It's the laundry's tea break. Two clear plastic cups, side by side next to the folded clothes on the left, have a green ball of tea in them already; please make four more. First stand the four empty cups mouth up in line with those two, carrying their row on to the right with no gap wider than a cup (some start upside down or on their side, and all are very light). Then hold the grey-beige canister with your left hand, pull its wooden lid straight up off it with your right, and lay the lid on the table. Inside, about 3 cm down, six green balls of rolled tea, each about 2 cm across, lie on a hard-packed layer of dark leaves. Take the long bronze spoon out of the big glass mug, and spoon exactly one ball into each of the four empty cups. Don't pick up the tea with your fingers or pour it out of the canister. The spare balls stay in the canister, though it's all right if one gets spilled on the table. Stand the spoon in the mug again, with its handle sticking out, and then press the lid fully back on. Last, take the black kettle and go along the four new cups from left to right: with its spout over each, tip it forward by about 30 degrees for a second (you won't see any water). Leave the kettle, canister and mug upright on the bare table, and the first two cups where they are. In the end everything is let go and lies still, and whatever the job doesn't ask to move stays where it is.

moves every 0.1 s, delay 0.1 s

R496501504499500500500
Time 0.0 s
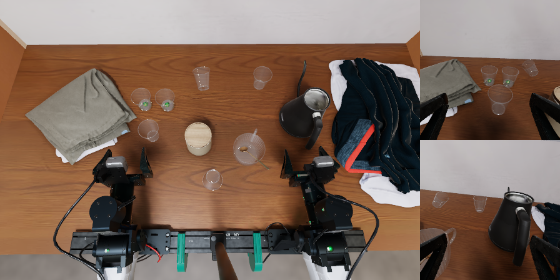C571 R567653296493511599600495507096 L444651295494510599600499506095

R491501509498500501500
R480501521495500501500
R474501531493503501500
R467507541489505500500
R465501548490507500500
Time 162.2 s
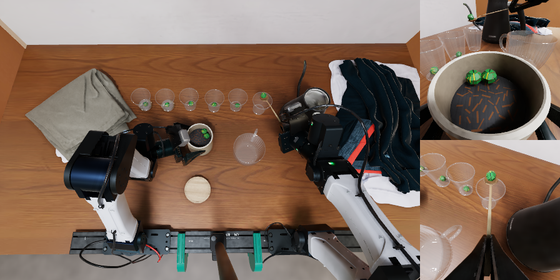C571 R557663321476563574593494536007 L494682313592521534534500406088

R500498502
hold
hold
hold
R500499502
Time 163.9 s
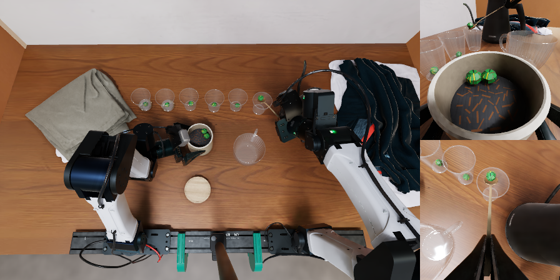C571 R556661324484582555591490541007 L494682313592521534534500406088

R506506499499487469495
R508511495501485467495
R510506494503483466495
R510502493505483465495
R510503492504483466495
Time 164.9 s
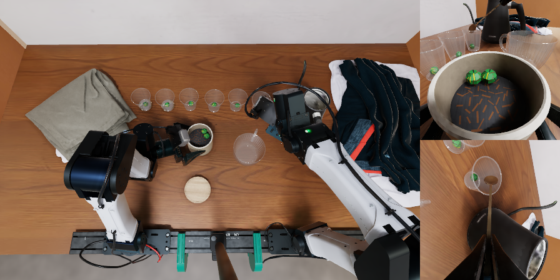C571 R557660327515576563546438563007 L494682313592521534534500406088

R504490494501502499495
R504489494500505504495
R502482495500509512495
R499477495500513519495
R498475490499515525495
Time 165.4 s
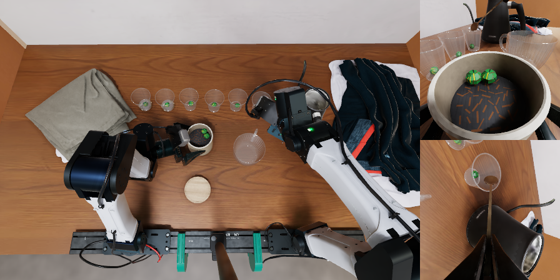C571 R558657325515578561548440564007 L494682313592521534534500406088

R496475484499515528495
R493487462494511527495
R489498444491506525495
R486501434490501523495
R486506429488499522495
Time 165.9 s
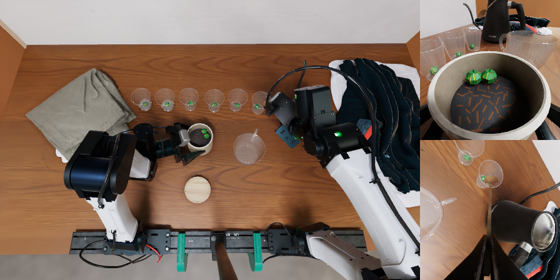C571 R557649314499584555571462559007 L494682313592521534534500406088

R485504431488498522495
R484501434488498523495
R481506444488497519495
R479513453487497515495
R483521472487498508495
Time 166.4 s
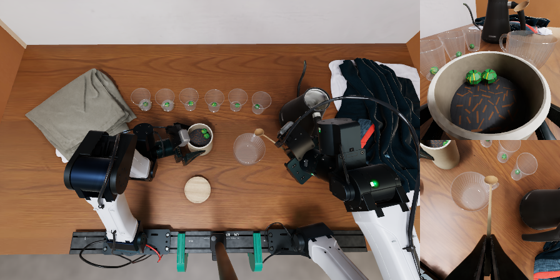C571 R553646290476586545575486565007 L494682313592521534534500406088

R487525486488499503495
R492522491490500501495
R495518492493500500495
R497515491494500500495
R497513491495500500495
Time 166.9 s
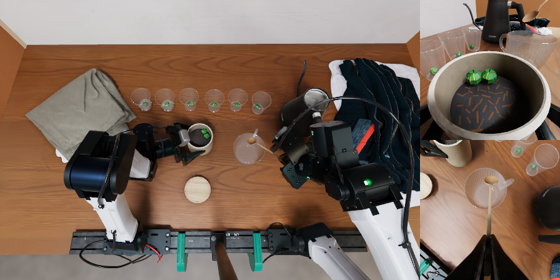C571 R549649287472588538575495566007 L494682313592521534534500406088

R498513491496500500495
R498513491496500500495
R498513491496500500495
R498512492496500500495
R498512492496500500495
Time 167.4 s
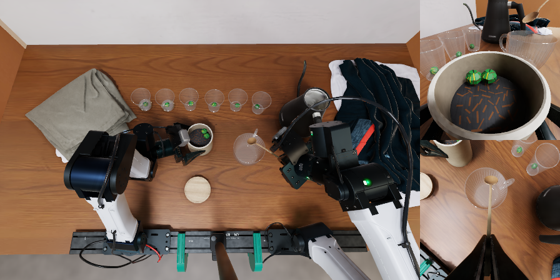C571 R549649287472588538575495566007 L494682313592521534534500406088

R498512491496500500495
R498512491496500500495
R498512491496500500495
R498512491496500499495
R498512491496500499495
R500509494497500499495
R501508495
R501508495
R501508495
R501508495
R501508495
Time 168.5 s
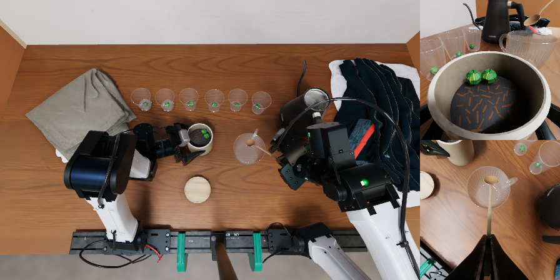C571 R549650287472589537575496566007 L494682313592521534534500406088

R501506495
R501503497
R501502498
R501501498
R501501498
R502501499
R502501499
R500506500499500499495
R499511502498500498495
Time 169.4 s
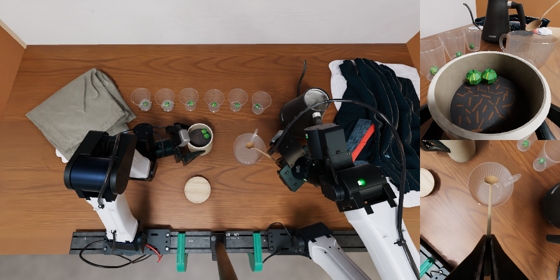C571 R548652286472589535575497566007 L494682313592521534534500406088

R495521506496501496495
R494529508494501495495
R495530507493502494495
R497526505494502494495
R498521506495502495495
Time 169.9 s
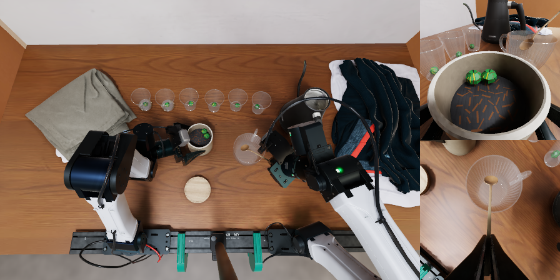C571 R545660288475592529574499568007 L494682313592521534534500406088

R499520506496502495495
R499519505496502496495
R499518504496501496495
R500512502497501497495
R501507501498501497495
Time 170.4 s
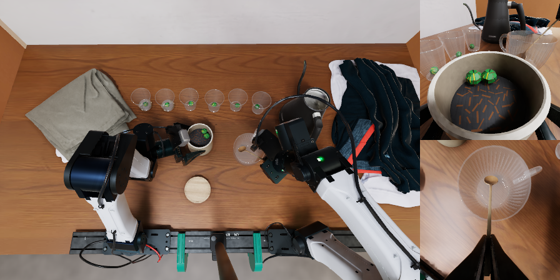C571 R543667290479595525574499567007 L494682313592521534534500406088

R502503500
R502503501
R502503501500500499527
R502503501500500499527
R502502500500500499518
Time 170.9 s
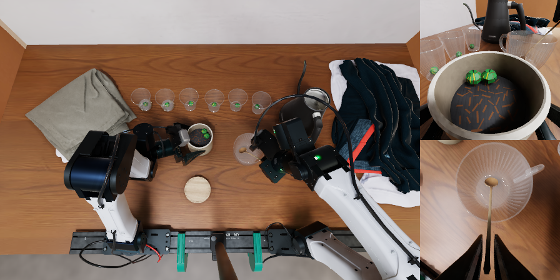C571 R543668290480595524574499567023 L494682313592521534534500406088

R502503500
R502503500
R502502500
R502491501501500499500
R501479502503500500500
R495464498503494502540
R486450497505488506540
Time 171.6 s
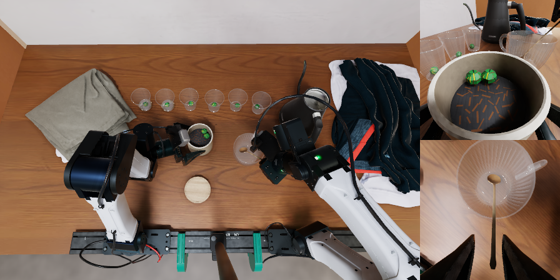C571 R544667289481595522574499567043 L494682313592521534534500406088

R470467492505476509540
R455490486503465512525
R446505481502457513513
R443511479502454514500
R444515476501453514500
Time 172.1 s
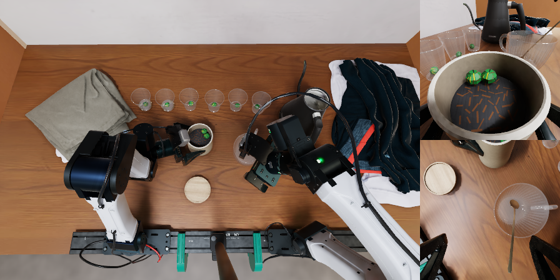C571 R531659286463591518548502588095 L494682313592521534534500406088

R444514476501453515500
R444513478502454515500
R443513480503455515500
R455523481502465512500
R465530483501474509500
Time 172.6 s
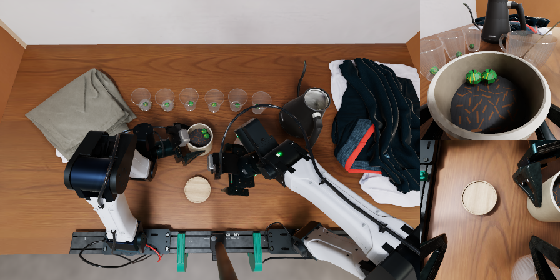C571 R509667279444583494493503600095 L494682313592521534534500406088

R480529486500485505500
R490529486497492501500
R496517491497496501500
R498509494498497501500
R499504495498498501500
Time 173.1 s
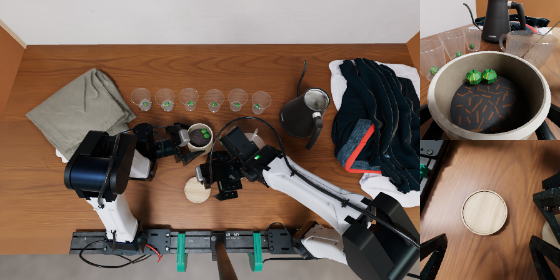C571 R502676276442580486478500597095 L494682313592521534534500406088

R499503495
R499503495498498500500
R499502495498498501500
R499502496
R499502496
R499502496
R499502496
R499502496
R500503497
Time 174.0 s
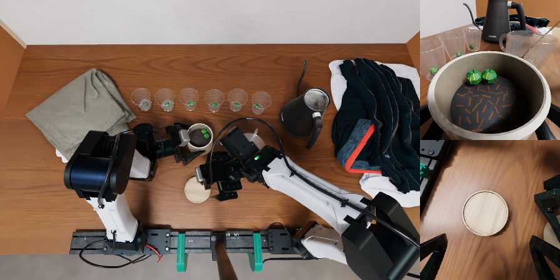C571 R501677276441580486477501597095 L494682313592521534534500406088

R500502498
hold
hold
hold
R499506499
R497511498
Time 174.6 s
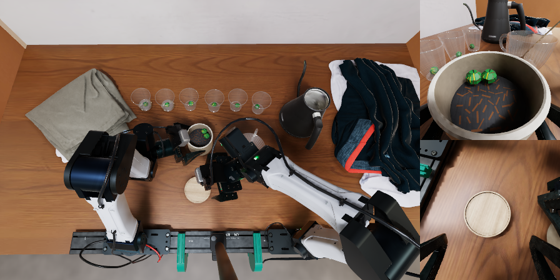C571 R501677275441579484476501597095 L494682313592521534534500406088

R496520497500500498500
R496525496500501497500
R496526496500502496500
R496526496499503496500
R491517499500503498500
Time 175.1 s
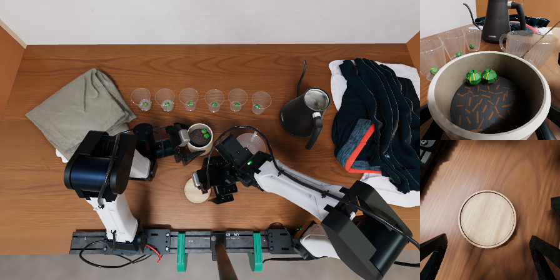C571 R498685274440579484474500597095 L494682313592521534534500406088

R487509501500503499500
R487504499500503499500
R488503498499503498500
R488503498499503498500
R488502499499503498500
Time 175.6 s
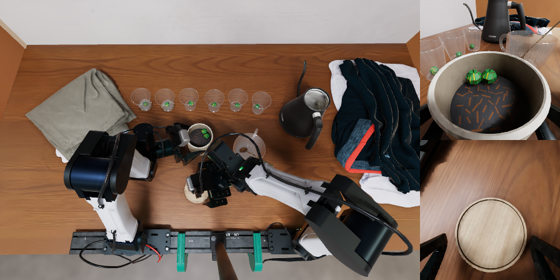C571 R494689271441579483473501596095 L494682313592521534534500406088

R490499503500503499500
R492497506501503500500
R493495509502503500500
R494495509502503500500
R494495508502502500500
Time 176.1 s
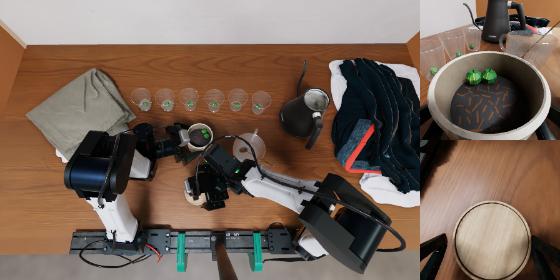C571 R493691269442579481474504596095 L494682313592521534534500406088

R494495508503502500500
R494495508503502500500
R494495508502502500500
R494495509502502500500
R494494509502502500500
R494494509503502500500
R494494509503502501500
R494494509503502501500
R494494509502502500500
R494494508502502500500
R494494508502502500500
R494494508502502500500
R494494508502502500500
R494494508502502500500
R494494508502502500500
R496496506
R499498504
hold
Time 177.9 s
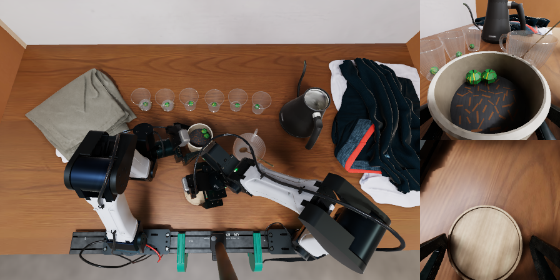C571 R491689271441579483475502597095 L494682313592521534534500406088

hold
hold
R500500501501501500491
R500500501501501500491
R500500500500500500482
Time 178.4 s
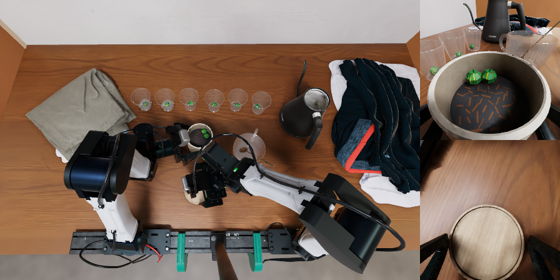C571 R491690271442580484476502597090 L494682313592521534534500406088

R500500500500500501482
R499499500500500501482
R500500500500500501491
R500499500500500501491
R500490500501500501491
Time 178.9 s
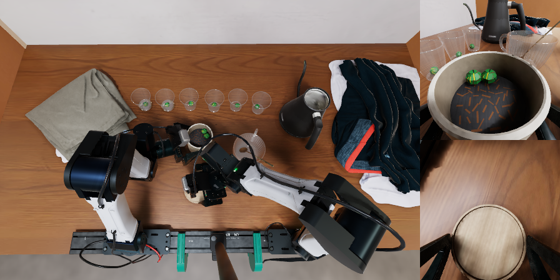C571 R491690271442580484476502597086 L494682313592521534534500406088

R500480500501500502490
R501464503502500503490
R500448508504500504490
R501438518505499507490
R503436525504498508490
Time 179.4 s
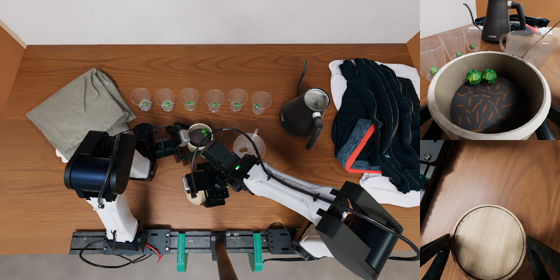C571 R493681270445582482476506597086 L494682313592521534534500406088

R511450537502497507490
R515462544502495506490
R518470549502493506490
R520477549503492506490
R520479551504492507490
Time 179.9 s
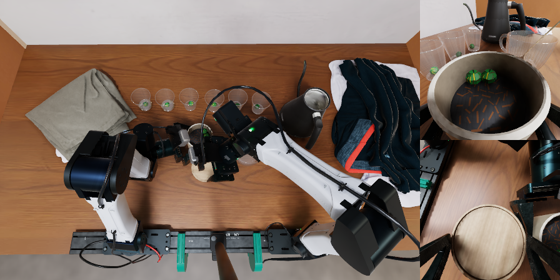C571 R500665287445581481478507597086 L494682313592521534534500406088

R520480552505492508490
R521485553505492507490
R521489553505492506490
R509496545505492506490
R497502537505492506490
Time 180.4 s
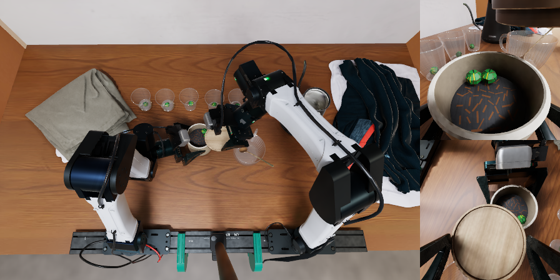C571 R509659309444581479473506596086 L494682313592521534534500406088

R486506517503494505490
R482507504502496504490
R486503498501498503490
R489501497500498503490
R495501497
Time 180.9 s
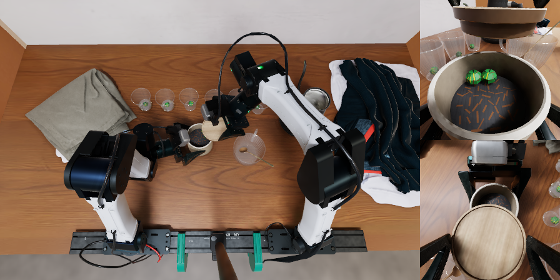C571 R506662315444580479468502595086 L494682313592521534534500406088

R497501499
R497501499
R497501499
R497501499
R498501499
R498501498
R499502498
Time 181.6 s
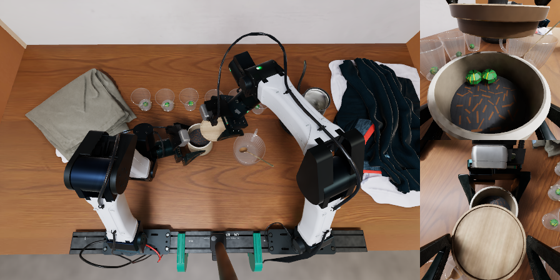C571 R505661315443580479467501594086 L494682313592521534534500406088

R500503499
R500503499
R500503499
R500502498
R500502499
R501502499
R501502499
R501502499
R501502499
R501502499
R501502499
R501502499
R501502499
R501502499
hold
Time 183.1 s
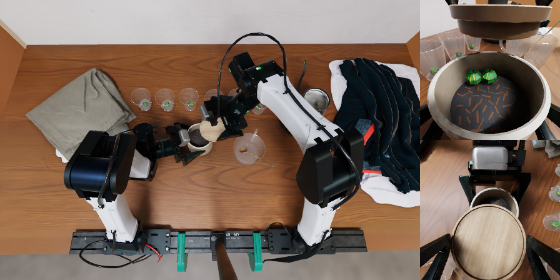C571 R504662315443579478467502594086 L494682313592521534534500406088

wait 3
R494497502502500500490
R488493505503500501490
R482496503
R477499501502501499490
R478501498501501499490
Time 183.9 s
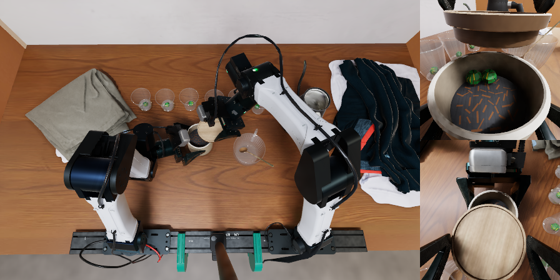C571 R502663315442579479467501594086 L494682313592521534534500406088

R482503496499501498490
R487504498
R488505499500502499490
R491502501
R496500499
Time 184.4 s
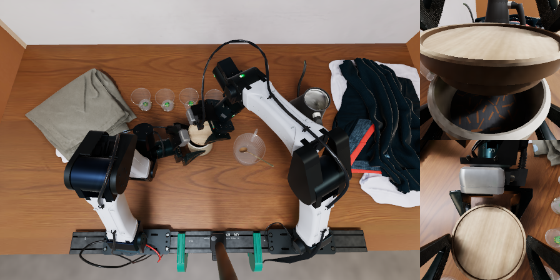C571 R495665313442578478467502594086 L494682313592521534534500406088

hold
hold
hold
R500502499
R500505499
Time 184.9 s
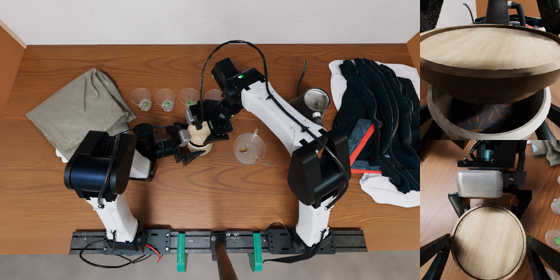C571 R494665313442578478468502595086 L494682313592521534534500406088

R500508499
R501510500
R503512499
R506513500500500495490
R507513500499501494490
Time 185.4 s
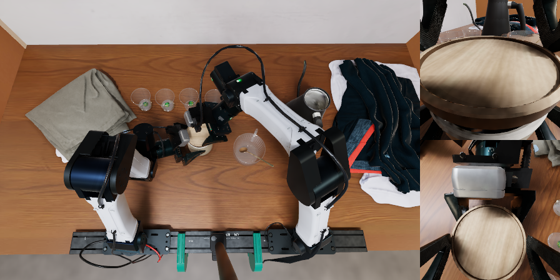C571 R493668313441578478467501594086 L494682313592521534534500406088

R509514500499501494490
R510518501499501492490
R512522499499501490490
R515529499498501488490
R517536498497501486490
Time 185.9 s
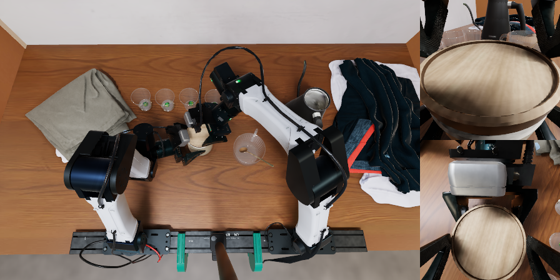C571 R493669313441578478467502594086 L494682313592521534534500406088

R519541497497502484490
R522546497496502482490
R525552496496501480490
R528557495496501478490
R531558494496501477490
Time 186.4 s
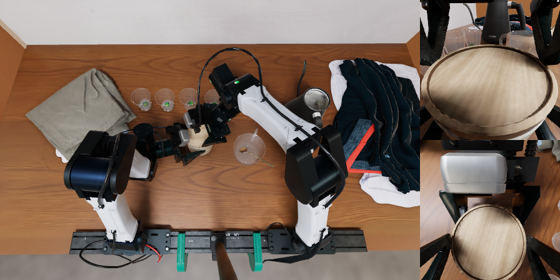C571 R493670313442579478468503595086 L494682313592521534534500406088

R535563493495501474490
R537565493495501473490
R538568494495501472490
R538568494495501472490
R538568494495501472490
R538567494495501472490
R538567494495501472490
R538567494495501472490
R538567494495501472490
R538567494495501472490
R538567494496501473490
R538567494495501472490
R538568494495501472490
R531550499499501477490
R524532503502501483490
R520524504503500486490
R516518503503499489490
R512509505505499492490
R507501506506499496490
R503492507507499499490
R499484506507499502490
R497478507507499504490
R494472507507500506490
R494472507507500506514
R494472507507500506511
R495473507507500506508
R496475506506500505500
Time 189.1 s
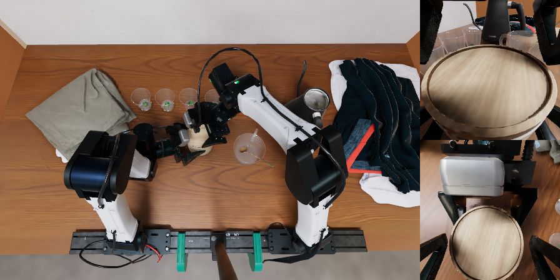C571 R493670313441578479467501595095 L494682313592521534534500406088

R497476505506500504500
R497477505506500504500
R498470504505500503500
R499464502504500503500
R505450507506500503500
R512440511507500504500
R535446513513497495500
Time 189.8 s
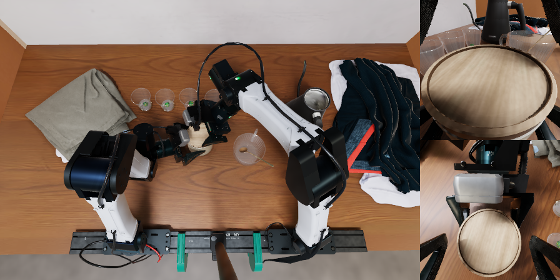C571 R493664312442578477467503594095 L494682313592521534534500406088

R557457514518495486500
R575478511520491476491 L500492501
R582494507520487470491 L500484501502500500490
R575508507519486470482 L490478502502496500490
R569518505517487471482 L480474502501493499490
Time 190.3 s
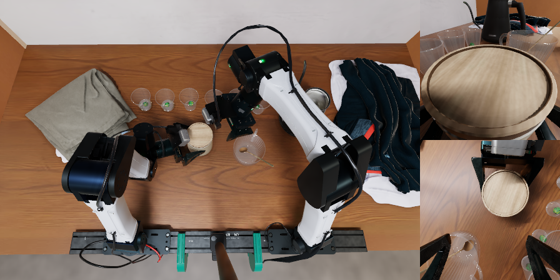C571 R514657313463591483460501592084 L494681313591523534535499406088

R548524503511490479482 L467475506503489498490
R530524503507494486482 L458475513506486498490
R518512503505496492485 L458476515508486498490
R513501503504498495492 L460477514508488498490
R509494504504499497500 L474482511508493498490
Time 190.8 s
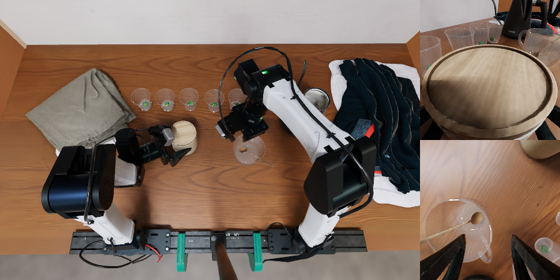C571 R526668312484598486452504588052 L479681314582527551554495416088

R508493504504499498500 L486487509508498498490
R507493504504499499500 L496487505508502498490
R507493504504499499500 L500488503506503497490
R507493503504499499500 L501485502506504497490
R507493503504499499500 L501485502505504497490
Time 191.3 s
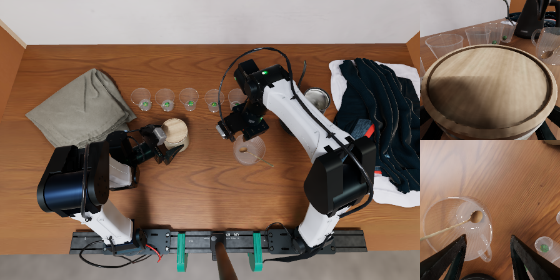C571 R526668312484598487452504588051 L473681317578526557560498420088

R507493503504499499500 L501485502505504497490
R507492504504499499500 L501485502505504497490
R507491503504499499500 L502485502505504497490
R507491503504499499500 L501485502505504497490
R507491503504499499500 L501485502505504497490
R507491503504499499500 L501485502505504497490
R507491504504499499500 L501485502505504497490
R506492503503500499500 L502485502505504497490
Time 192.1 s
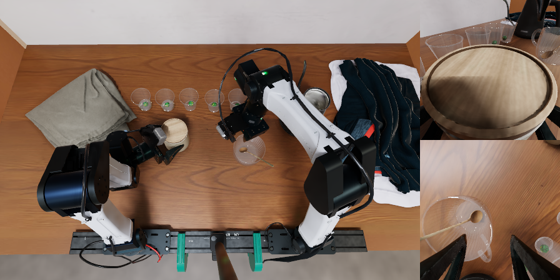C571 R527668312485598488451503587051 L473681317578525558560498420088

R505494503 L502485502505504497490
R504495502 L503487501504504497490
R504495503 L503488501503503498490
R504495503 L502489502503503498490
R504496503 L502489502503503498490
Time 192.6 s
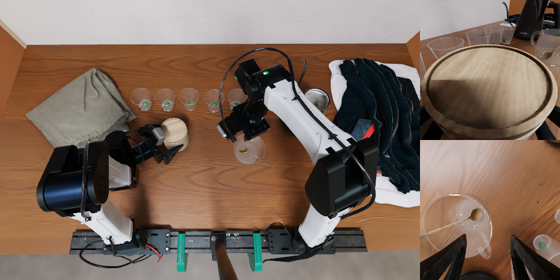C571 R527668313485598489451503587051 L473680317578524557559499420088

R504495503 L502489502503503498490
R504495502 L502489502503503498490
R504496502 L502489502503503498490
R504495503 L503489502503503498490
R504495502 L502489502503503499490
R504495502 L501490503503502499490
R503495503 L501490504504501500490
R504495503 L500489505505501500490
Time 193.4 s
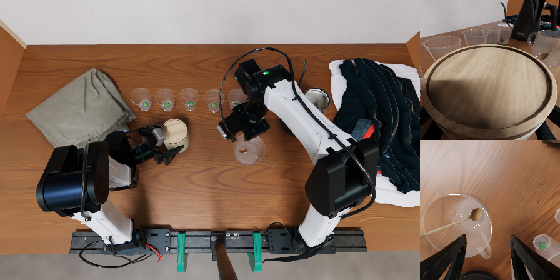C571 R527668313485598489451503587051 L474680316580524556558497419088

R503495503 L500489505505501500490
R503500503502500500495 L500491505505501500505
R503505503502500500495 L500493505505501500500
R501521499499500498490 L500497504504501500500
R499535495497500497490 L500503503
R499536494497501497492 L500507503
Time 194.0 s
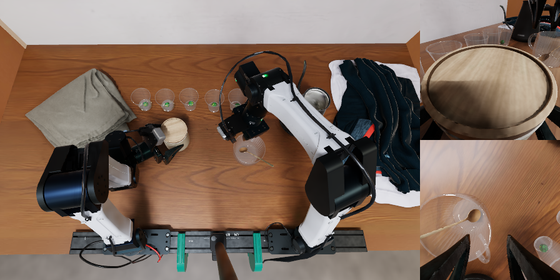C571 R527671313485598490451501587041 L474679316580522556558500418088

R500533494496501497500 L500507503
R499527494496501497500 L500503503
R498524495497501498500 L500500504
R498518496497500498500 L500500504501500500514
R499513496497500498500 L500500504501500500507
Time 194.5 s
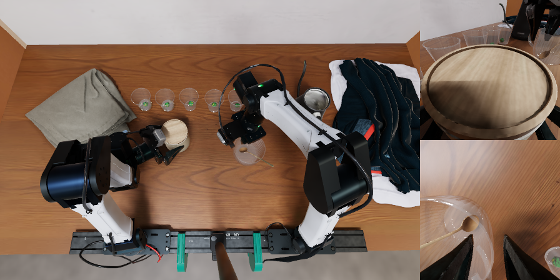C571 R527680312485598489451502587036 L474681316580522556557500418089

R498510497497500498500 L500501503500500500505
R498509497497500498500 L499505501
R498509497497500498500 L499505502
R498509497497500498500 L498506502498498500500
R498508497 L498506502498498500500
